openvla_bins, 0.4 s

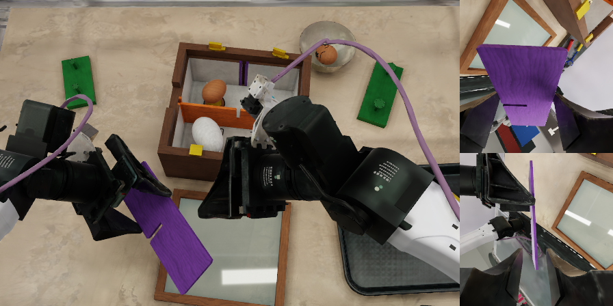R -18 73 626, -74 7 67, 68 6 73, 33. L -130 83 705, 60 17 78, 60 -74 -31, 76. Camera 855, 0 -40 -92

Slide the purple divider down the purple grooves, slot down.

128 128 128 128 128 128 95 135 125 125 131 134 129 182
